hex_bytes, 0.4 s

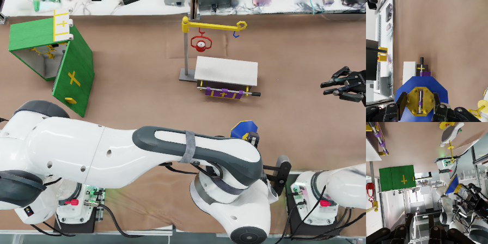R 471 679 345, -97 21 -10, 7 -14 -99, 24. L 201 709 171, 26 66 70, -6 74 -67, 42. Camera 1051, -2 95 32, 100 2 0

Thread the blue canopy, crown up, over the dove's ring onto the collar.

800800800800800800B927DF8217DC7FC7FB79FF9E
